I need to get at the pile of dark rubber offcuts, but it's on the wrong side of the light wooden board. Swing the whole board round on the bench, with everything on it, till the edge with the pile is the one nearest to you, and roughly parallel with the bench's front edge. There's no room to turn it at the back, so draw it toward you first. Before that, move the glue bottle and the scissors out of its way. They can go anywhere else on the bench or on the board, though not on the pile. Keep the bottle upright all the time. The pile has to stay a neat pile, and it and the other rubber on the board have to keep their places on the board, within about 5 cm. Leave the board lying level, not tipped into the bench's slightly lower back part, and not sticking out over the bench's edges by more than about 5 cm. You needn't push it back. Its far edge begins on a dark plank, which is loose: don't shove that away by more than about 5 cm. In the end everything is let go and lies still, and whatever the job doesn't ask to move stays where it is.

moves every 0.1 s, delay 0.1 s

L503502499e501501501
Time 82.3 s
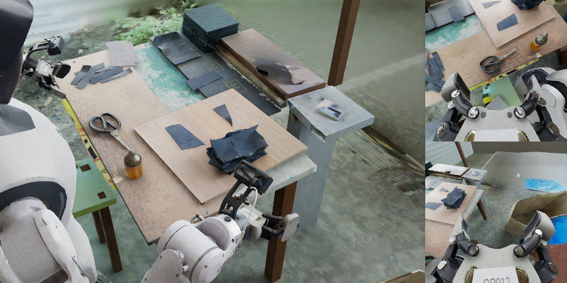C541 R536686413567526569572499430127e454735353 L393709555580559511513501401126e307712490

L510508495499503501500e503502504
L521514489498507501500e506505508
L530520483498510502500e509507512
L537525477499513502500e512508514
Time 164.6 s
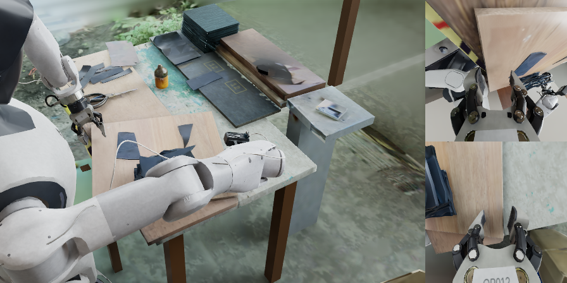C541 R514756497471578555596524516051e484672410 L407755540537589475591470529056e363624538

R493498498 L505500504
R493499496498500500500 L504499505501502500500
R491500494497499501500 L505498506502503500500
R490500492496499501500 L506498508503504500500
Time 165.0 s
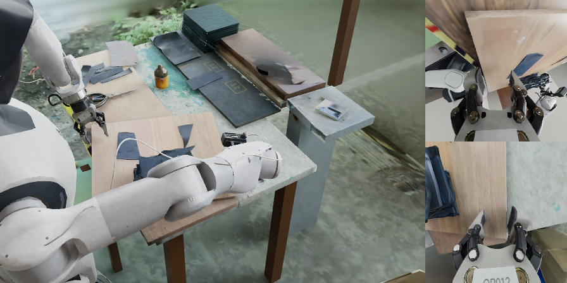C541 R512755496471579555596525515051e485669408 L409755541536590475591471528057e364625539

R490500492496500501500 L506499509504505500500
R489501491496500501500e504495490 L506499509504505499500
R489501491496499501500e504497490 L506499509504504499500
R487500493496499502500 L506499509504504499500
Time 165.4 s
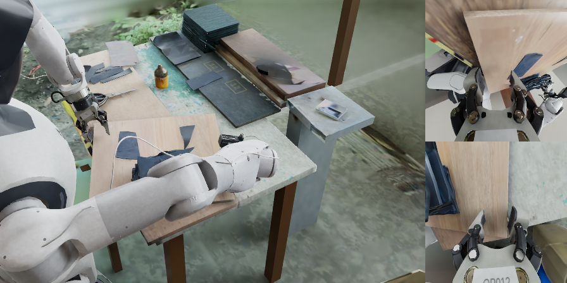C541 R511755492472582550596525512051e486666406 L410755543534591476593470522057e366625538

R487500493496499502500 L506499510504505500500
R487500493496499502500 L506499510504505499500
R487501493496499501500 L507499510504505499500
R487501493496500501500 L507499509503505499500
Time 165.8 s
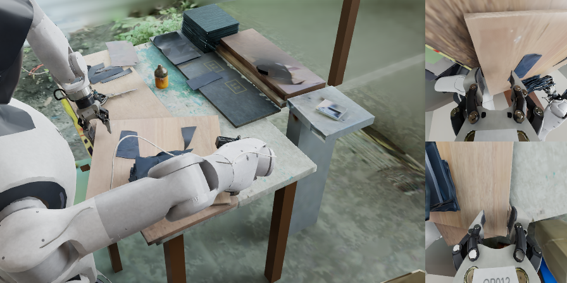C541 R508755489472585545596526511051e487664404 L410755546533592478594470515057e368625538

R486501492497501502500 L508498509503505499500
R486501492497501502500 L508498509503505499500
R486501492497501502500 L508498508503505499500
R486501493497501501500 L508498508504505499500
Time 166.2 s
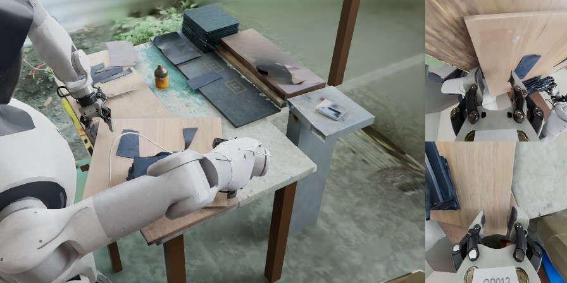C541 R506755486473586542596527506051e487660402 L411755549531593479595470508057e369625538

R485501493497502502500 L509498508504505499500
R485501493497502502500e502496493 L509499508503505498500
R485501493497501502500e502496493 L509498507503505498500
R484501494497501502500 L509498507503505499500
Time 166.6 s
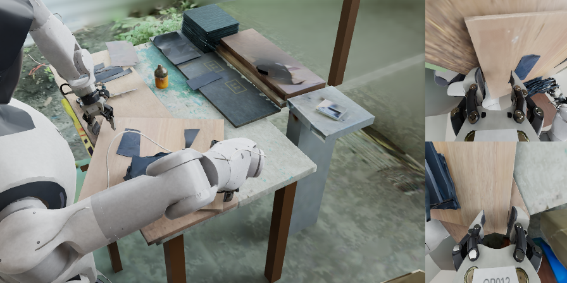C541 R503755483475588540596527501051e487657400 L413755552530594481595470501057e371625538

R484501494497501502500 L509498507503505499500
R484501493497501502500 L509498507503505498500
R484501493497502502500 L509499506503505498500
R484500494497502503500 L509499506503505498500
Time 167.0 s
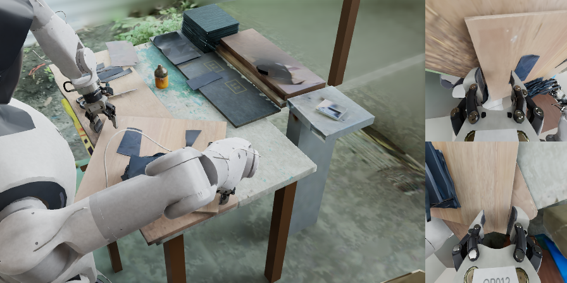C541 R500756480476590537596527496051e487655398 L414755554529594483595470494057e373625538

R483500494498501503500 L510498506503506499500
R484500495498502502500 L510498505502506499500
R484501495498503502500 L510498505502505498500
R484500495499503502500 L510498505502505498500
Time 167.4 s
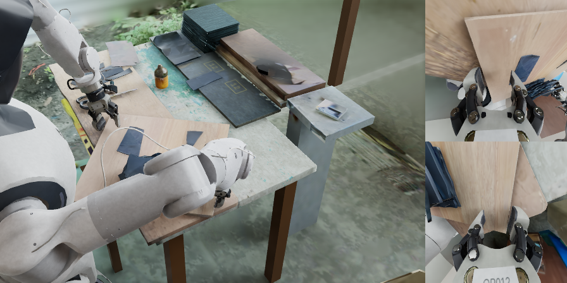C541 R497756478477591535596527491051e486653396 L416755557528595484594470487057e375626538

R484500495499503502500 L510498505502505498500
R483500495499503502500 L511498505502505498500
R484500495499503502500 L510499504502506498500
R483500495499502502500 L510498504502506498500
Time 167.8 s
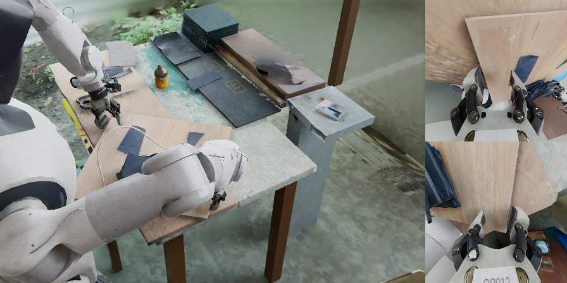C541 R494756475479592534595527484051e486650395 L418755559528595485593469481057e376626538

R484500496499502502500 L510498503502505498500
R486500498 L509499502501503499500
R487500498500501502500 L509499501501503499500
R487500498499502502500 L509499501501504498500
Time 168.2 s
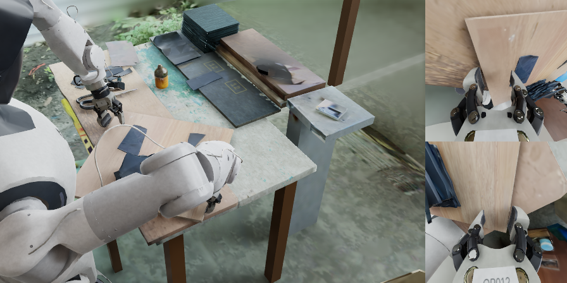C541 R492756473481592534594527480051e486648393 L419755561528595486592470476057e377627538

R486500498499502502500 L509498501501504498500
R488500499 L508498500500503498500
R488500499500500502500 L507498500500503499500
R488500499500501502500 L507499500501503499500
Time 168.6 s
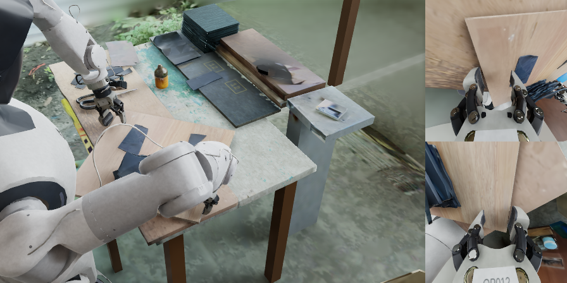C541 R490756472482592533593527477051e486647393 L420755562528595486591469473057e378627538

R488500499 L508499500501503498500
R488500499500501502500 L508499500501503498500
R488500500 L507499499
R488500499 L507499499500503499500
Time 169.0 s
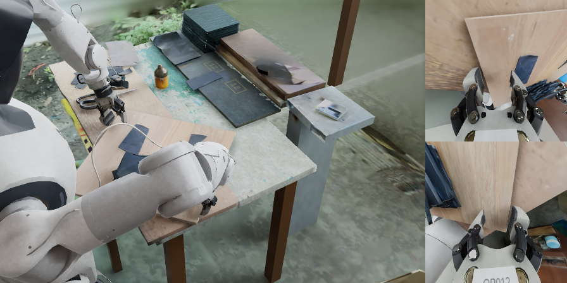C541 R489756472483593533593527474051e486646392 L421755563528595487590469470057e379628538

R487500499500500502500 L508499500500503499500
R487500499499501502500 L508499500501503498500
R488500500499501502500 L508498499501503498500
R488499500 L507498499500503498500
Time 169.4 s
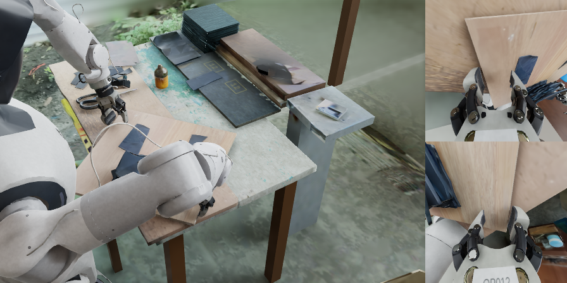C541 R487756471483593533592527471051e485646391 L422755564528595487590469468057e379628538

R488499500500500502500 L507499499500503499500
R488499500500501502500 L508499499500503499500
R489499501 L507499499
R490500501 L506499498
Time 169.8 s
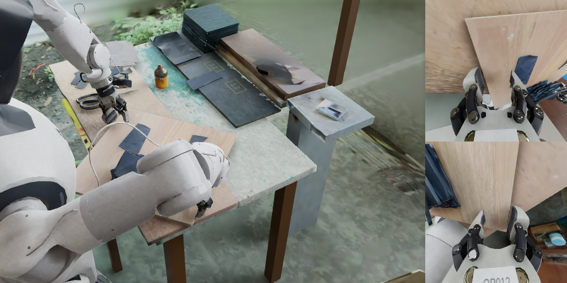C541 R486756470484593532591527469051e485645391 L423755564528595487589469466057e380628538

R491500502 L506499497
R491499502 L506499497
R491499502 L505499497
R491500502 L505499497
R491500502 L505499497
R492499502 L505499497
R492499502 L505499497
R491500502 L505499497
R491500502 L505499497
R492500502 L505499497
R492499502 L505499497
R491499502 L505499497
R491500502 L507499498500502498500
R490500501500500502500 L508499499500503498500
R489499501500502502500 L510499500501503498500
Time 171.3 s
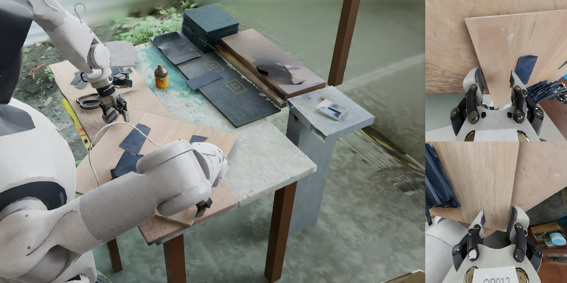C541 R486756470484593532591527469051e485645391 L423755565528595487588469465057e380629538

R488499500 L511499501501504498500
R487499500500502502500 L513499502501505498500
R487499500499503502500 L515499503501505498500
R486499500499503502500 L516499503501506498500
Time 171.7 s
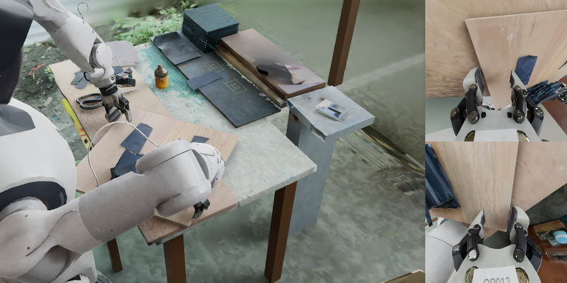C541 R484756469485594532589526464051e485644391 L426755566529595488587469461058e382630538

R486499501500503502500 L515499502501506499500
R486499501500503502500 L515499502501506498500
R486498501500503502500 L515499502501506498500
R486498501500503502500 L515499501501505498500
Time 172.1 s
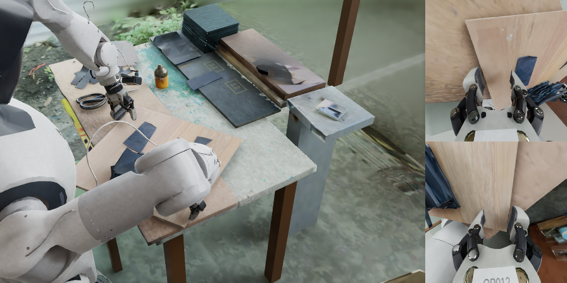C541 R482756468487594531587526458052e485644390 L429755569529595488584469454058e384631538

R486498502500503502500 L516499501501505498500
R487498502500503502500 L516499501500506498500
R487498502500503502500 L516499501500506498500
R486498503501503502500 L516499501501506498500
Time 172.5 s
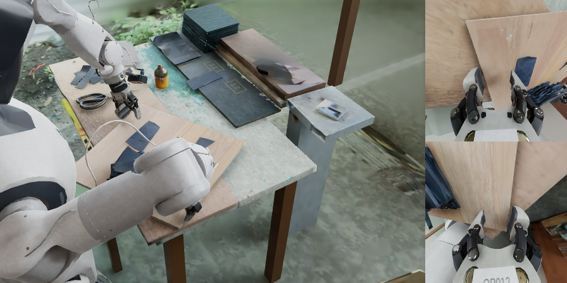C541 R480756467488595530584526452052e484643390 L433755571529595488580469449058e386633539

R486498503501503502500 L516499500501506498500
R485498503500503503500 L516499500501506498500
R486498503500503502500 L516500500500506498500
R486498503500502502500 L516500499500506498500
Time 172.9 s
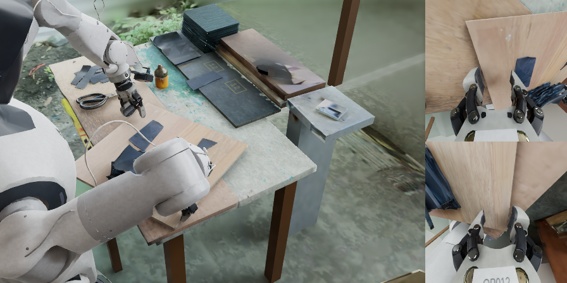C541 R478756467489595530580526446052e484643390 L437755573529595488577469444058e388635539

R485498503500502502500 L516500499500506498500
R486498503500503502500 L516499498500506498500
R486498503500503502500 L516499498500506498500
R486498503501503502500 L516500498500506498500
